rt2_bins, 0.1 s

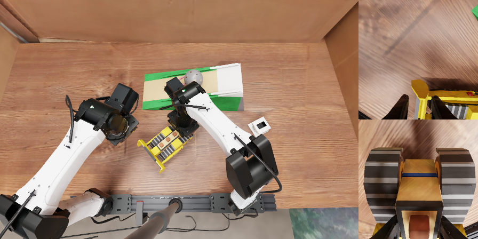R 260 -32 113, -18 19 -97, -77 -64 2, 31. L 245 149 175, 14 3 -99, 71 -70 8, 20. Camera 53 -33 850, 33 0 -95, -1 -100 0

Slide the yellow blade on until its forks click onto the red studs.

0 128 130 129 128 129 141 255 128 128 128 128 129 128 195
